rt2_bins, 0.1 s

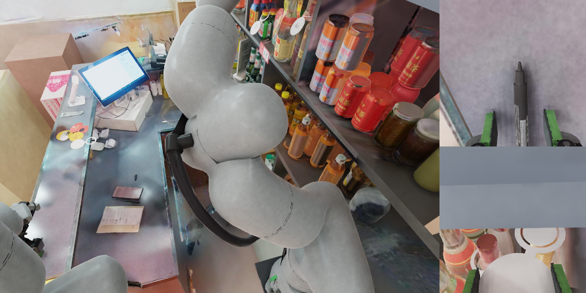R 588 -448 937, 8 -90 -44, -100 -8 -1, 62. L 294 536 318, 0 0 -100, -25 -97 0, 44. Camera -129 6 1144, 65 -18 -74, -26 -97 0

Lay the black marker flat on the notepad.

0 128 128 128 128 128 128 123 128 128 128 128 128 128 124
